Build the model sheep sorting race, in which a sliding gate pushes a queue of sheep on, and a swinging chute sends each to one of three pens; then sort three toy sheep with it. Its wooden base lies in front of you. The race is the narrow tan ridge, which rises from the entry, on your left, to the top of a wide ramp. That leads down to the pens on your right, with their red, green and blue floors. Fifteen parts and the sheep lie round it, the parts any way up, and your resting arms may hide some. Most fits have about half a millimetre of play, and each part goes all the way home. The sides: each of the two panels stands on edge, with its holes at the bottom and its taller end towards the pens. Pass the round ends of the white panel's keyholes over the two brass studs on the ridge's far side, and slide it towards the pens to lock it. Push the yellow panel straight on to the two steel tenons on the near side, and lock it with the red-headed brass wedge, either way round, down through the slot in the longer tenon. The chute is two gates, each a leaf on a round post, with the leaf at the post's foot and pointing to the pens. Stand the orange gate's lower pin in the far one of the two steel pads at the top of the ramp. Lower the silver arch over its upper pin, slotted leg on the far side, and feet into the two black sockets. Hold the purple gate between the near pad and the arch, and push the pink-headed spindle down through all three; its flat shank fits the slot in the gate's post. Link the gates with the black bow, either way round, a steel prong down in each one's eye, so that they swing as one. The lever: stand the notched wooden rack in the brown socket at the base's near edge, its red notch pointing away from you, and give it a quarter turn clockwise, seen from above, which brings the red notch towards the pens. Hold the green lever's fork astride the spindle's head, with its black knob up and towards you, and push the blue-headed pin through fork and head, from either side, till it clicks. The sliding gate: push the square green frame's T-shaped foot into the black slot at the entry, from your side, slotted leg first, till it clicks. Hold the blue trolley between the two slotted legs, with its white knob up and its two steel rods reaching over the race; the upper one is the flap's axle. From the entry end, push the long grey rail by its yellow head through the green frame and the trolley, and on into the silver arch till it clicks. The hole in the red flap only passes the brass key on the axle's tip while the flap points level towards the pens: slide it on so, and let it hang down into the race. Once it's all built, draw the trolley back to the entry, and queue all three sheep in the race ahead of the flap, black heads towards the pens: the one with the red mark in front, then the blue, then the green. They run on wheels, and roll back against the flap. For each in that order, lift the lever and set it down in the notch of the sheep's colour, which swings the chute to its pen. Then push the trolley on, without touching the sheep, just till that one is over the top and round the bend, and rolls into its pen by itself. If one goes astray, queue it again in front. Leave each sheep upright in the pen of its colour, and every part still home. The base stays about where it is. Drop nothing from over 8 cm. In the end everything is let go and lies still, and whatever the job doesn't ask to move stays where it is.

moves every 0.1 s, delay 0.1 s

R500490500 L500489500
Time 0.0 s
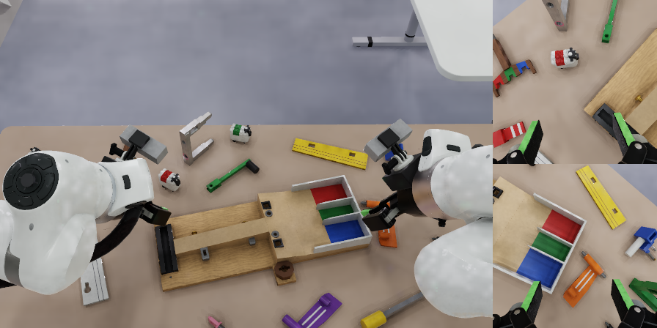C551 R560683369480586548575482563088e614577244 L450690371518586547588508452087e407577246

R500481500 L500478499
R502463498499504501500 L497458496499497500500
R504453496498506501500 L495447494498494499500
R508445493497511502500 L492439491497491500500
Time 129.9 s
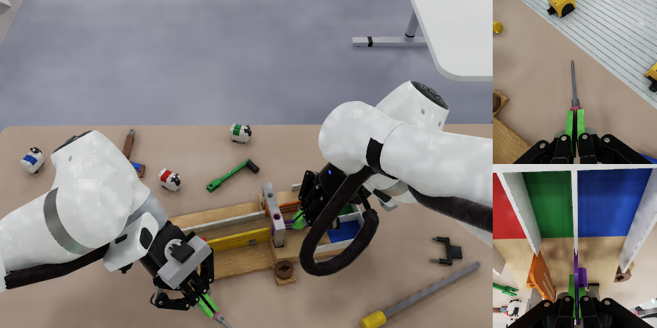C551 R522698365451586489522500402005e583584271 L485694322548580463435503424006e410578253

L517473522525509516494
L523463530528510519494
L524462532528510519494
L524461537528510519494
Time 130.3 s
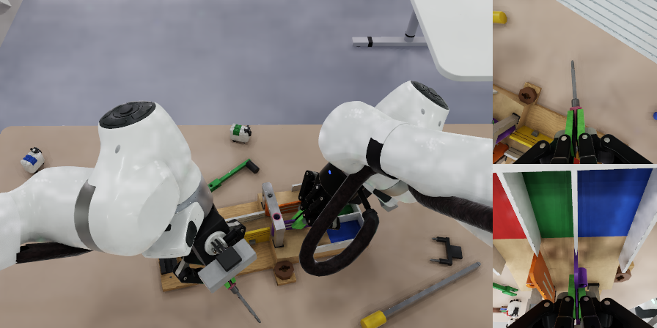C551 R522698365451586489522500402005e583584271 L493680333522597493422514439006e411577246

L525460537529510519494
L527462538529510519494
L527464538529511518494
L525470536528511518494
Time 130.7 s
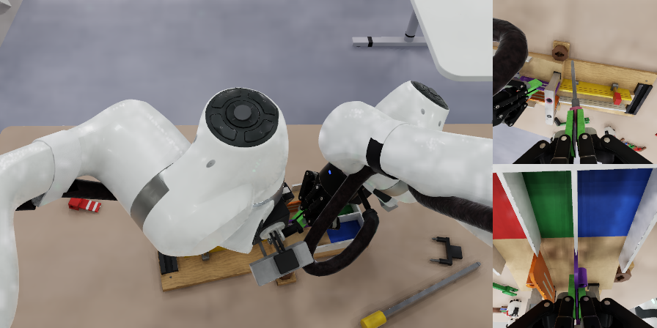C551 R522698365451586489522500402005e583584271 L503665347500596529410513458006e415578247

L524473535529510518494
L519491525526509516494
L514505517522508513494
L505514509511504507494
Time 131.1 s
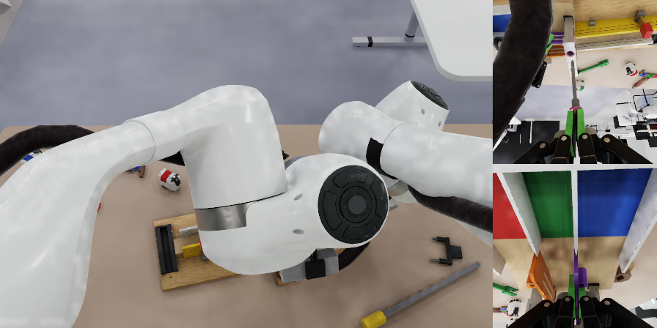C551 R522698365451586489522500402005e583584271 L511658359484573567403501477006e421579254

L503512504504501501494
L501505501
L502502499
L502500498
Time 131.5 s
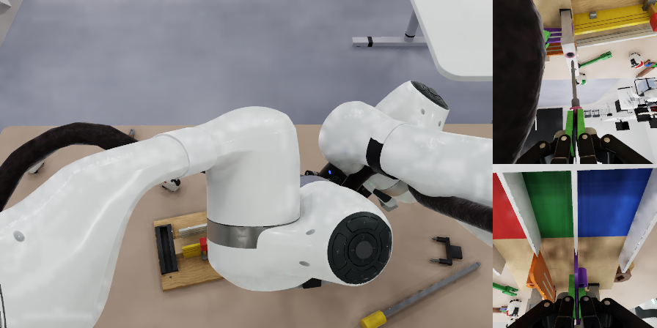C551 R522698365451586489522500402005e583584271 L512661361484570569403500478006e423579256

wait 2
L501501498498499499494
L502501497496499499494
L502501498496500499494
hold
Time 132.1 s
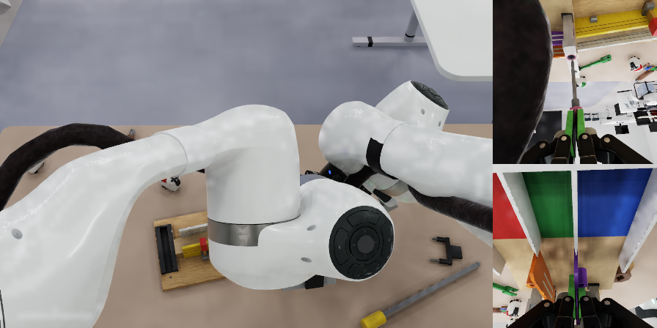C551 R522698365451586489522500402005e583584271 L512661360484573567403500477006e423579256

L501502499
L501501499
hold
hold
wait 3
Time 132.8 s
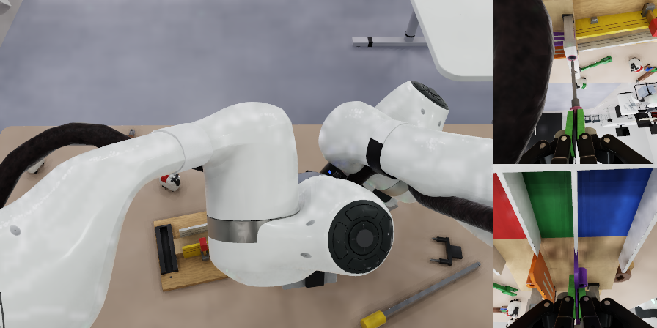C551 R522698365451586489522500402005e583584271 L512661360485573567403501477006e423579256

hold
L500505499
L500509499
L500509499
L501506500
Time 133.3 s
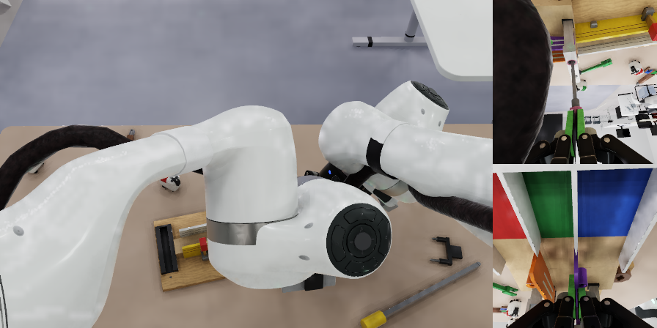C551 R522698365451586489522500402005e583584271 L512663359485573566403500477006e423579257

L501506500500500501494
L501506500
L500506500
L500504500
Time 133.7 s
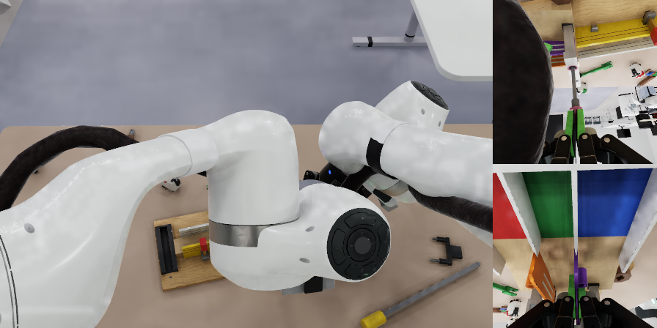C551 R522698365451586489522500403005e583584271 L512665359484574566403500477006e424579258

L500505500
L500506500
L500505499
L500503499
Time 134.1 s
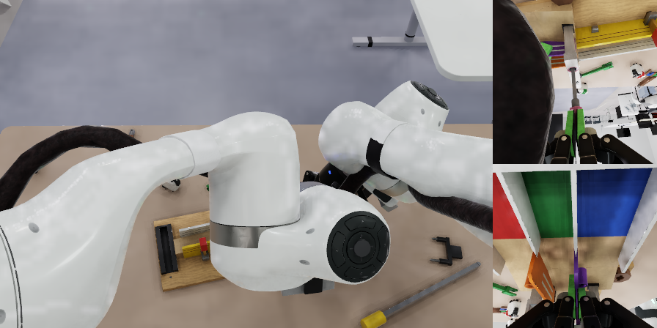C551 R522698364451586489522500403005e583584271 L512666360484573566403500477006e424580258

L500502499
L500503499
L500503499
L500502499
L500502499
L500502499
L500502499
L500502499
L500502499
L500502499
L500502499
L500501499
hold
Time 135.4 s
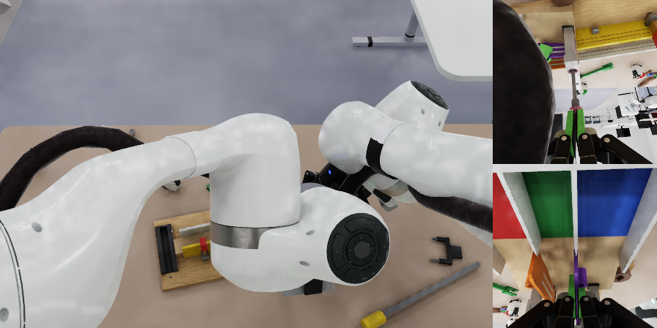C551 R522698365451586489522500402005e583584270 L512667360484573566403500477006e424580259

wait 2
L500502499
L500504499
L500505500
L500504500
L500503501
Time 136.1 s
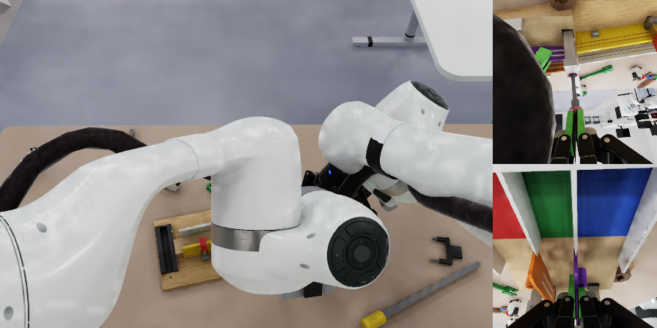C551 R522698365451586489522500402005e583584271 L512669359484573566403499477006e424580259

L500503501
L500505501
L500506501
L500505500
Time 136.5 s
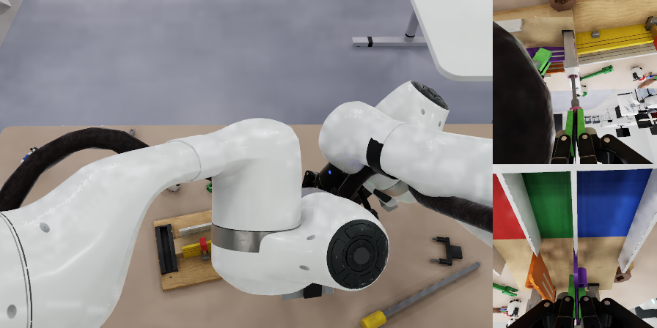C551 R522698365451586489522500403005e583584271 L512670359484573566403499477006e424580259

hold
hold
hold
L500504500
L500509500
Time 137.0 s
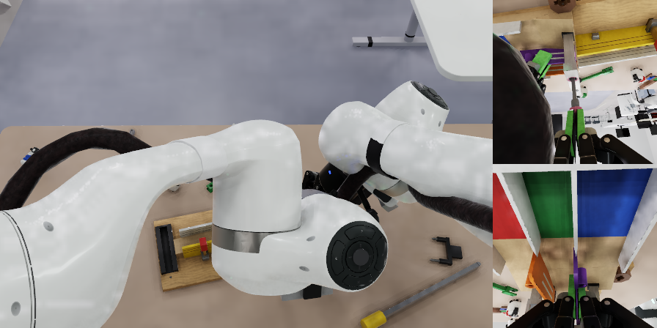C551 R522698365451586489522500403005e583584271 L512670359484573566403499477006e425580260

L501511500
L501511501499500500494
L501509501
L501508501
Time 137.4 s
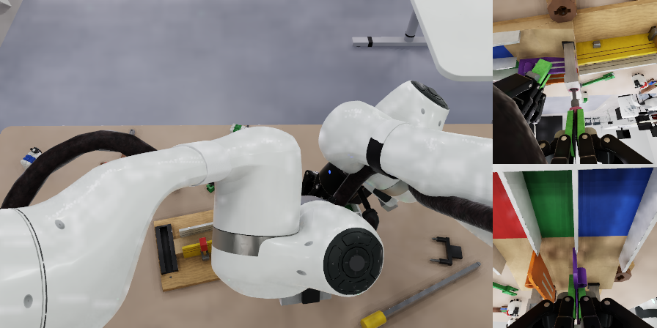C551 R522698365451586489522500402005e583584271 L512675359484574565403499477006e425580261

L500506501
L500506501
L500507501
L500509501
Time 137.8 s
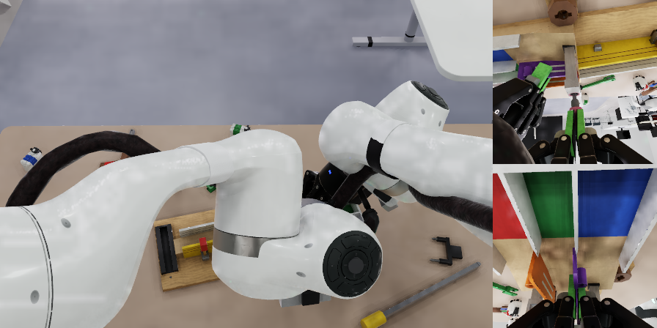C551 R522698365451586489522500402005e583584271 L512676359484574566403499477006e426581262

L500510501
L500511501
L500509500
L500505500
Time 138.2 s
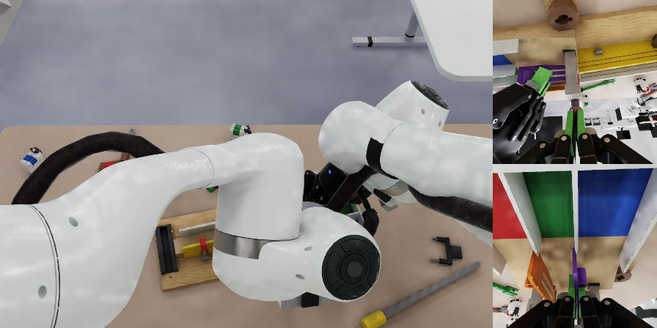C551 R522698365451586489522500402005e583584271 L512679359484574566403499477006e426581263

L500502500
hold
hold
hold
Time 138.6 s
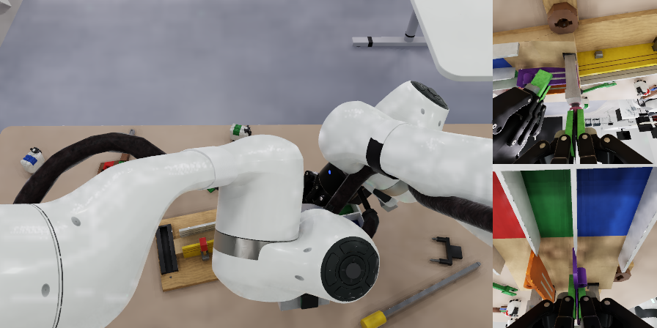C551 R522698364451586489522500403005e583584271 L512679359484574565403499477006e426581264

L500501501
L500502501
L500503501
L500504501
L500504501
L500504501
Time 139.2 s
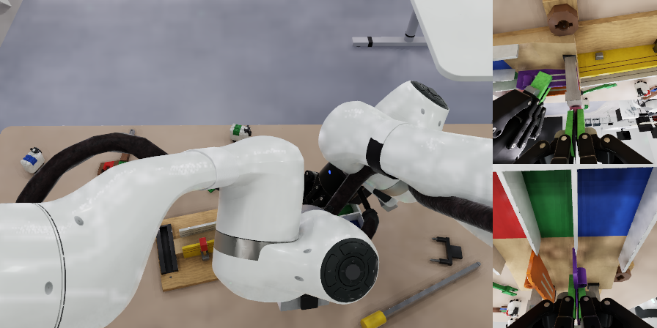C551 R522698365451586489522500403005e583584271 L512681359484574565403499477006e427581264

L500503501
hold
hold
hold
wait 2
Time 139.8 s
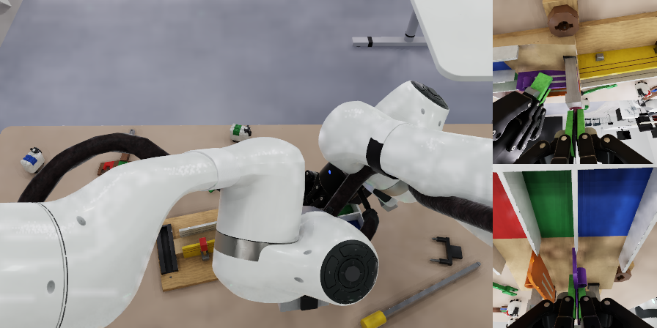C551 R522698365451586489522500402005e583584271 L512681359484574566403499477006e427581265

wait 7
R500499499500500500514 L500501500499500500514
R501499499500500500513 L500500500499500500514
R501498500500500500513 L500499499499500500513
R499497498 L500495501
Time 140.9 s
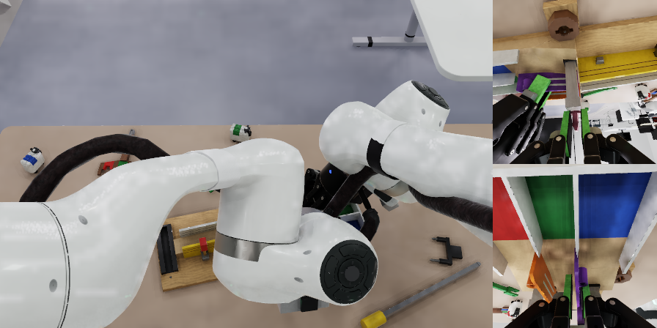C551 R522698365451587490522501402018e583584270 L512682359484574565403499477020e427581264

R502492499 L501489496
R505487499 L502485492
R512478500503494501500 L504472482499504501500
R517474499507488502500 L506464476497508501500
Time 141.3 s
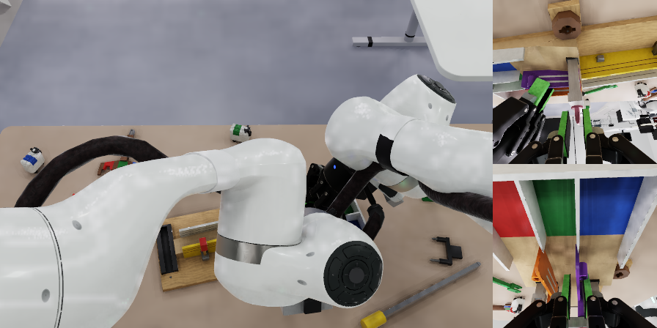C551 R525693366452587490525503403018e591582271 L514677355485575565402499480020e425580259

R529481497515477503500 L510451473493519499500
R538491494522467504500 L513449474490527499500
R525498494513480503500 L506465486493518499500
R526499493513480504500e561504504 L503480491495512500500
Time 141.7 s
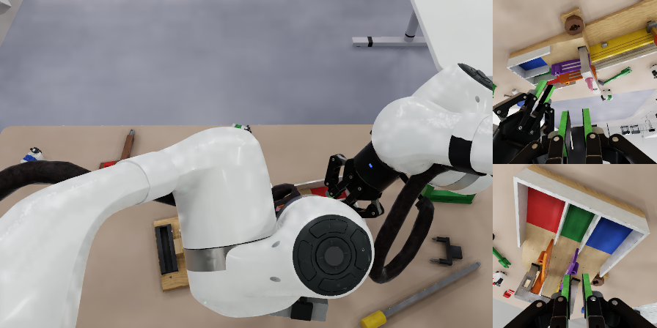C551 R538687365449586493554526420018e616580271 L518659346504581558400499507020e418578247

R535502494521469503500e562509498 L508486492494515500500
R549503489525466506507 L504485497496510499500
R556502490525465506507 L497491500499503500500
R551504489525465504510 L501500497
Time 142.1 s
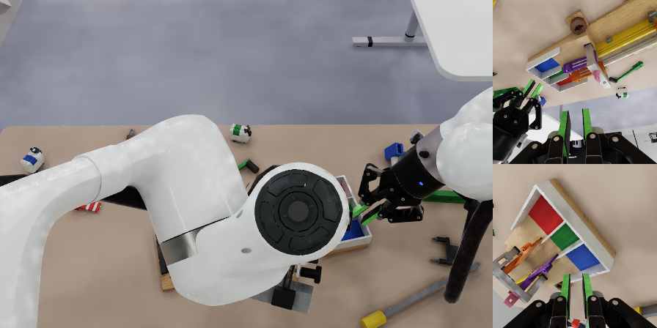C551 R557689362447585499581550468025e642585269 L520656343511584553402500520020e415578244

R546507490525466503505 L500497501
R550508490526467504508 L500495502
R552507489527467505505 L500496501
R550507489527467504507 L500496501
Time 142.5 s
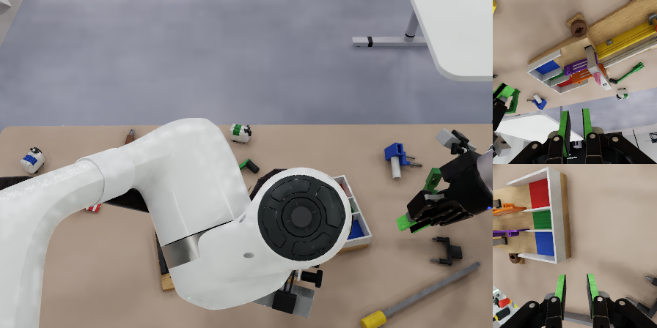C551 R574692359443582503581554524032e662594260 L520656343511584553402500520020e415578244

R549508490527467504500 L500496501
R546508491528468503505 L500496501
R545508491529469504500 L500496501
R539507491529471503500 L499498501
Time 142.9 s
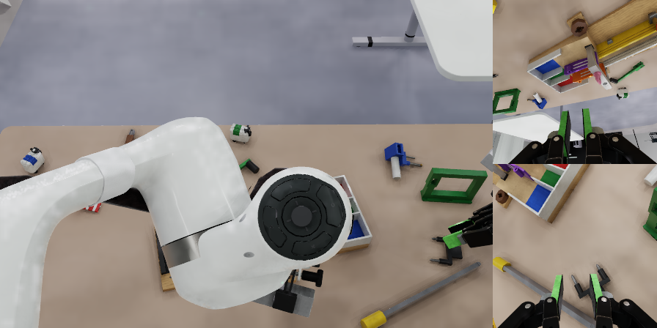C551 R597696355436576509548531582039e680613244 L520656343511584553402500520020e415578244

R534506492528472503500
R520503496521479502500
R511501498514486501500
R503500500507493500500
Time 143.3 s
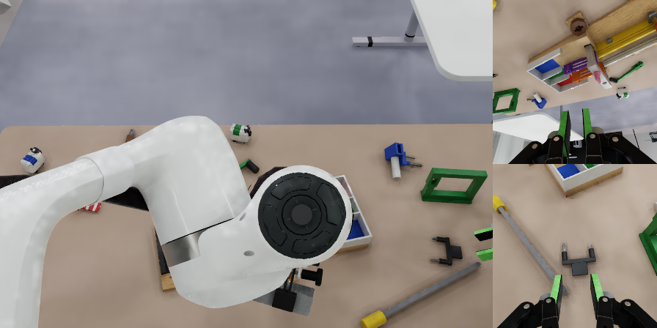C551 R606698353430571511518502598039e687628234 L520656344511584553402500520020e415578244

hold
hold
R501498500
R501498500
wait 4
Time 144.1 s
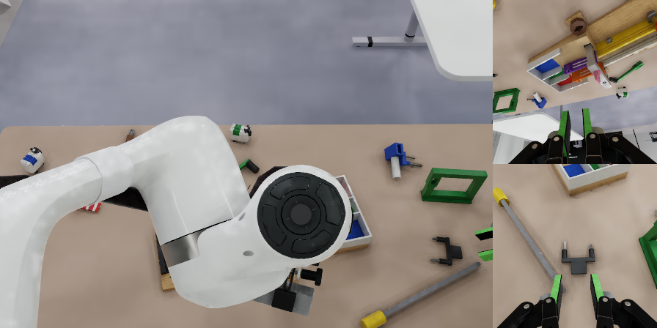C551 R606698353430570511516500599039e687630234 L520656344511584553402500521020e415578244

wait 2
R497503501
R494507503
R489513505500500499500
R486516507
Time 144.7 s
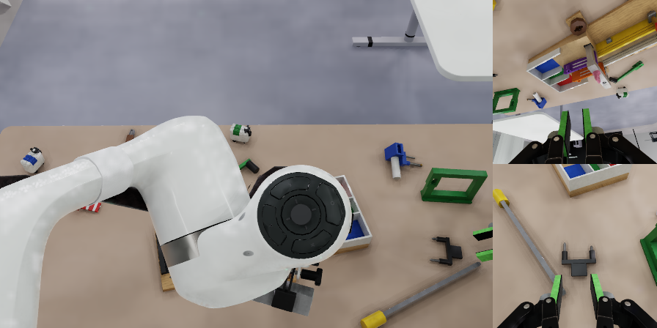C551 R605699354430570511516501599039e688630235 L520656344511584553402500521020e415578244

R486516506
R487515504
R492512502
R494509501
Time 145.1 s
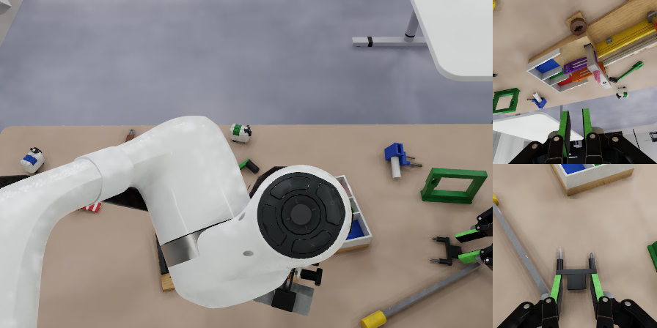C551 R599705355430570511516500599039e688629242 L520656344511584553402500521020e415578244

R497505501
R497504501
R498503501500500499460
R499503501500500499460
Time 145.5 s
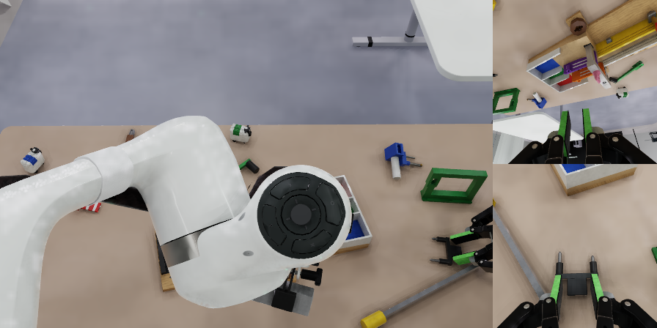C551 R598706355430571511516500599038e689629243 L520656344511584553402500521020e415578244

R500502501500500499463
R501502501500500499473
R501502501500500499475
R501502501500500499475
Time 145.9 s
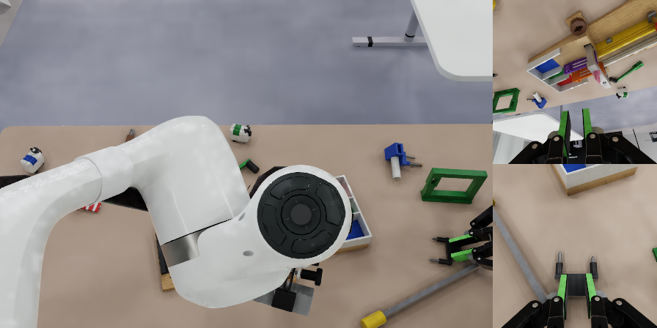C551 R598706356430571511515500599025e688629243 L520656344511584553402500521020e415578244

R500502501500500499475
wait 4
R501494500
R501487500
R501474499
R500467498
R500478498
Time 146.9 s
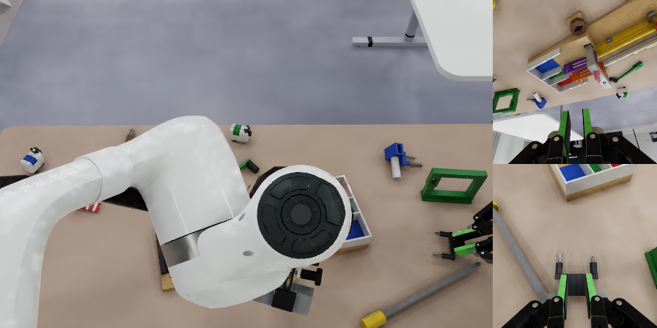C551 R598698356431572511515500599025e688627242 L520656344511584553402500521020e415578244

R500492499
hold
R499498501
hold
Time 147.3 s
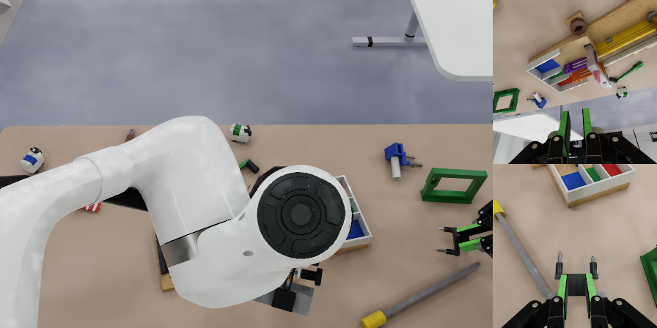C551 R598697356431572510515500599025e687627240 L520656344511584553402500521020e415578244

hold
hold
hold
hold
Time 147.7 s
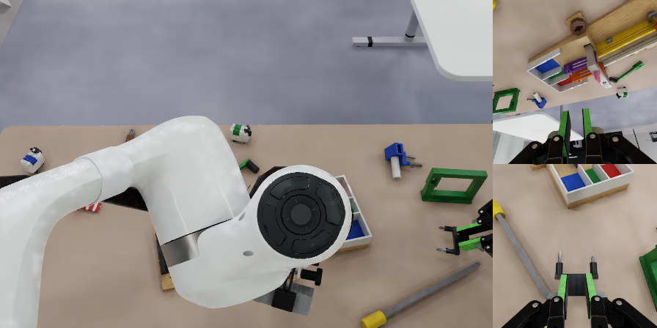C551 R598696356431571511515500599025e688627241 L520656344511584553402500521020e415578244

R499496499492502501490
R497493499485503502490
R493488503476504501490
R488487505469506501490
R484486506466508498490
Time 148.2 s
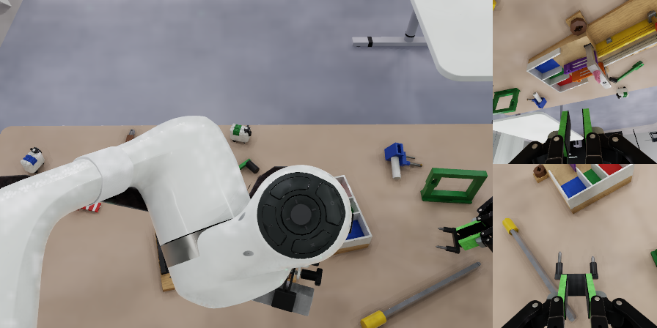C551 R595692355429570492522533592025e685622251 L520656344511584553402500521020e415578244

R483487506466509496490
R481488505467510493490
R479488506467510491490
R478489507469511488490
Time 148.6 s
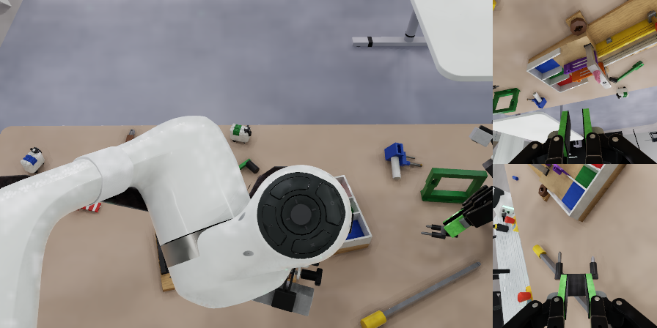C551 R587686357432566468539570560025e677612270 L520656344511584553402500521020e415578244

R477489508470512486490
R476490507471514484490e460475534
R476490507472514483490e458477531
R474490509475515480490
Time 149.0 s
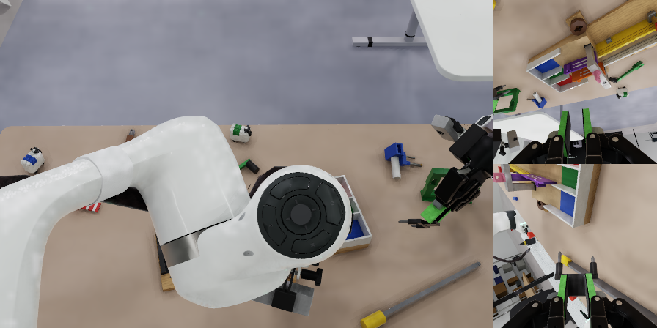C551 R577682359439563452564575516025e662603285 L520656344511584553402500521020e415578244

R472490509477516479490
R471491509480518478490
R471492508481520477490
R469491509484522477490
